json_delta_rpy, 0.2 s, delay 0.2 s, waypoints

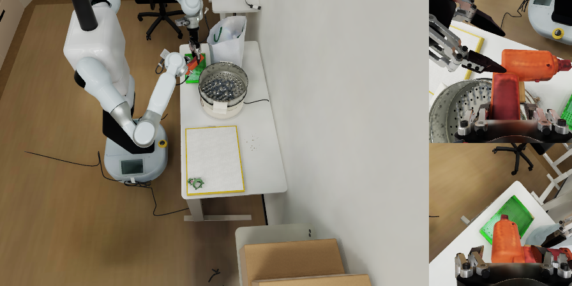R 377 41 310, 5 65 -76, 69 52 50, 76. L 452 84 303, 2 -40 -92, -38 85 -37, 51. Camera 469 -1011 1415, 4 45 -89, 100 -8 0

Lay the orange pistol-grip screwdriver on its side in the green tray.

{"right": {"position": {"x": 0.9, "y": -55.3, "z": 33.3}, "rotation": {"roll": -0.7, "pitch": -0.5, "yaw": -1.0}}, "left": {"position": {"x": -34.7, "y": 80.9, "z": -6.8}, "rotation": {"roll": -4.0, "pitch": 7.3, "yaw": 18.4}, "grip": 0.10}}
